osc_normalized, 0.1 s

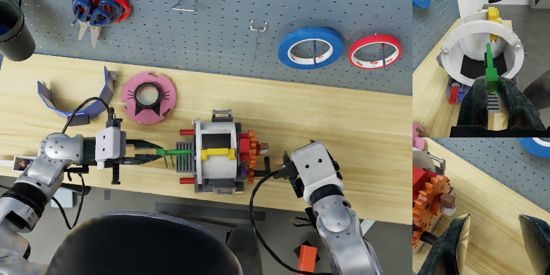R 255 -166 171, 76 29 -58, 50 -83 24, 45. L 221 88 148, 17 -94 -29, -99 -17 -2, 9. Camera 105 -19 811, 23 3 -97, 14 -99 0

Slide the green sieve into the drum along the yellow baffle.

[-0.004, 0.010, -0.027, -0.095, -0.143, 0.134, -0.13, 0.003, -0.028, 0.004, 0.000, 0.000, 0.000, 1.00]
